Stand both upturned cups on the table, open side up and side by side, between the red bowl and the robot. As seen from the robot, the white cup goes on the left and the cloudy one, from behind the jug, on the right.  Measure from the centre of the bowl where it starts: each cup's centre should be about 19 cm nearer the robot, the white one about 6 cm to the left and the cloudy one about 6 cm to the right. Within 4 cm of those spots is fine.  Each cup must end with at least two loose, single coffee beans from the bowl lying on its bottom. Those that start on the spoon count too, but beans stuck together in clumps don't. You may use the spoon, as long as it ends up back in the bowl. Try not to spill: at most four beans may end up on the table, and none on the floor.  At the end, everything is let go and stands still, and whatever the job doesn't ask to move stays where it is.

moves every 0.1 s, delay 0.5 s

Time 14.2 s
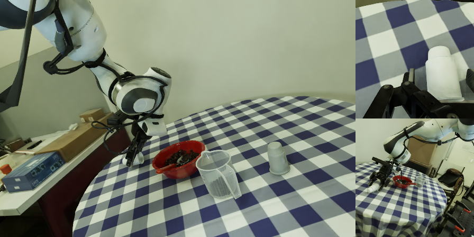C518 R425587441438577516525500597071e440463340

R508482487493506477460
R509479480492506473460
R511479470491506471490
R514481463491507471490
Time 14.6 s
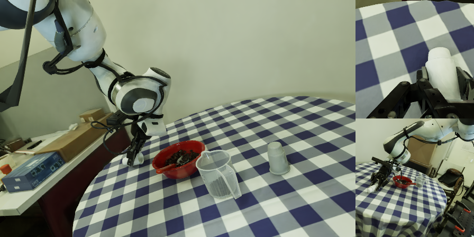C518 R425586441438577516525500597040e438461340

R516484456491507472490
R516486452491507472490
R515488449491507473490
R514490447491506473490
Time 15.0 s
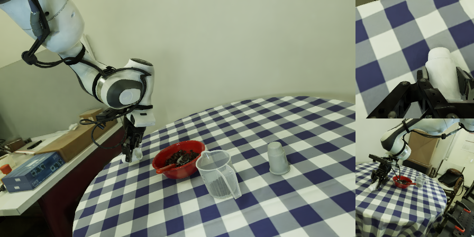C518 R426582439454588513530501595040e431452340

R511491446491506473490
R510492446491506474490
R507494446490505474490
R506496447490505475490
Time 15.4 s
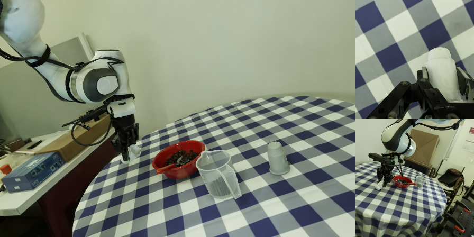C518 R430577428480598506537502593040e417440337

R505498448489504476490
R504500447488504476490
R504501449487504476490
R504502452487504476490
